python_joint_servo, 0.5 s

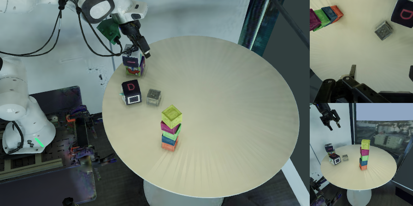R joints 0 -22 12 -139 -13 131 5, 492 70 329, 30 -18 -94, -25 93 -26, 88. Camera 324 -791 1216, 14 56 -81, 97 -24 0
arm.servo_j([0.005, -0.384, 0.218, -2.429, -0.229, 2.294, 0.085])
arm.gripper.move(0.088)

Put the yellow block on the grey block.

arm.servo_j([-0.003, -0.317, 0.077, -2.345, -0.151, 2.209, -0.141])
